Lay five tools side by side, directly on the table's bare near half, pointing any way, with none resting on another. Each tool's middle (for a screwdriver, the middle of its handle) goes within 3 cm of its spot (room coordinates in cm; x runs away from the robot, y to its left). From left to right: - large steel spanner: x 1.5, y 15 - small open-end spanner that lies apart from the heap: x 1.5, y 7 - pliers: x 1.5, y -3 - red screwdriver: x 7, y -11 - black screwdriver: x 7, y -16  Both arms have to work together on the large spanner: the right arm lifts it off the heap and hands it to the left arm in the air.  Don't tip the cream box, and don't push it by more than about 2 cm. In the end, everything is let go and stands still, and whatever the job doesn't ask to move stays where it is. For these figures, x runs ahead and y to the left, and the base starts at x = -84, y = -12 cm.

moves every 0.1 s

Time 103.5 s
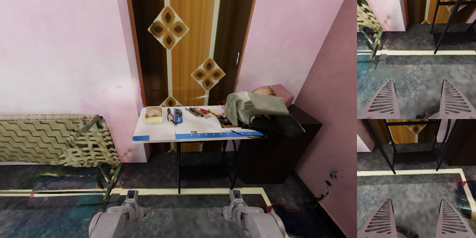C533 R562711351500586551600501497119e550607232 L444713351500586550600500500119e434607233 E500533

R499495505500493496500 L504495503499508504500 E502500
R498488509499485493500 L509489506498515509500
R500478517499475487493 L510478512498526516494
R503471523499468482493 L513472516497535520494
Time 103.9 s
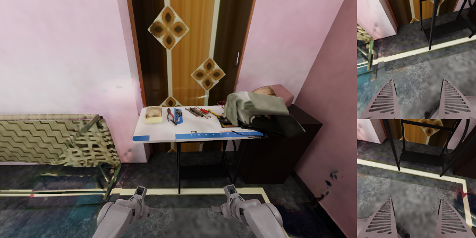C533 R558706355496587549597490524114e561608235 L452708352502588547595513471114e426605241 E500533

R505464529500461479491 L511465520496542523490
R508460534501457477495 L508460524497545525494
R512457538503456477491 L504456530499547526491
R514455541504456477494 L503454535499547525494
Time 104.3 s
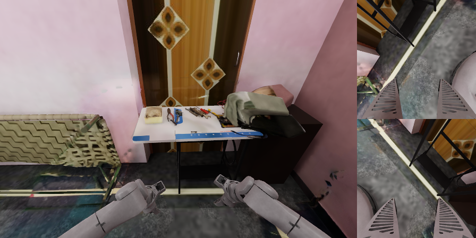C533 R555693363492589545558468575102e589602249 L464697354503593537548531418102e410591269 E500533

R511452544505455478491 L503449541500547523491
R508450545506455478494 L507444547501548521494
R505448546507455479491 L514443548501549519491
R501449544506455481494 L519444547501550518494
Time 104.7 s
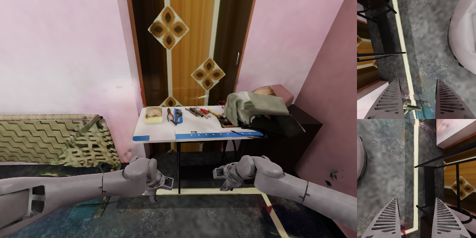C533 R555678376489590543491456589089e607586267 L470682363501595531474530408089e407566298 E500533

R500452542507455481491 L522447541500551516491e508444538
R499454540507454481494 L525450535499552515494
R497455537507454481491 L526454530499552515491
R497454537508453482494 L527455528498553515494
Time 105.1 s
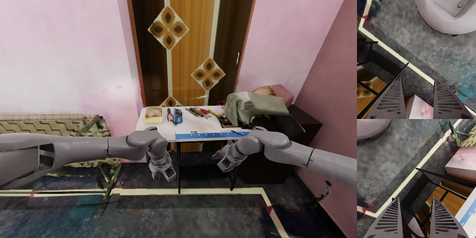C533 R554662389485590542429461558077e610574281 L480666373502597526415515450077e412546311 E500533

R495456535508453482491 L527455527498549513491
R494456534508453482494 L528455525498547511494e543449527
R492454534509453483491 L530456523498537508491e545453522
R492454533509453484494 L530453526500526505494
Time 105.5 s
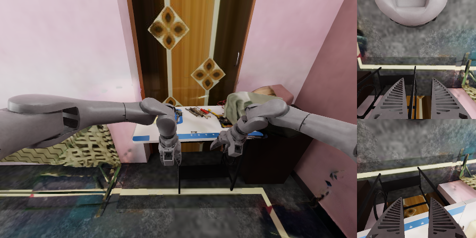C533 R552647402479589540402479496064e605562297 L490651381502598522400501504064e427530319 E500533

R492459529508457485492 L528461520500513503492
R493461526508462487495 L525467516500505501495
R493468520507471491495 L520474512500501500495
R495474516506477493500 L515480509e520482502
